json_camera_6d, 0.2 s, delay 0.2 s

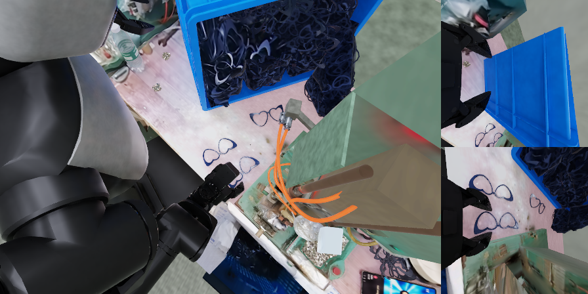R 51 102 837, 48 -19 86, 66 72 -21, 63. L -204 -402 718, 80 -7 60, 25 94 -23, 92. Camera 858, 0 -27 -96
{"right": {"position": [0.051, 0.102, 0.837], "rotation": [0.581, -0.666, -0.469, 0.660, 0.722, -0.207], "gripper": 0.063}, "left": {"position": [-0.204, -0.402, 0.718], "rotation": [0.547, -0.336, -0.766, 0.252, 0.939, -0.232], "gripper": 0.092}}

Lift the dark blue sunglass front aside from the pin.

{"right": {"position": [0.049, 0.106, 0.852], "rotation": [0.586, -0.662, -0.467, 0.657, 0.726, -0.205], "gripper": 0.052}, "left": {"position": [-0.204, -0.402, 0.718], "rotation": [0.547, -0.336, -0.766, 0.252, 0.939, -0.232], "gripper": 0.092}}
